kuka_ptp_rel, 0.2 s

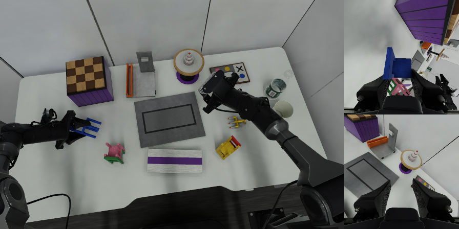R joints 14 101 -68 26 17 -56, 458 -156 177, 66 31 -68, 63 -72 29, 53. L joints 22 115 -71 -52 63 15, 395 298 86, 26 -66 -71, 51 -53 68, 46. Camera 109 12 860, 36 -4 -93, -12 -99 0

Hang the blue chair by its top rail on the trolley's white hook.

L: PTP_REL {A1 0.23, A2 0.39, A3 -1.27, A4 1.23, A5 0.19, A6 6.47}
L: GRIP(39.3)
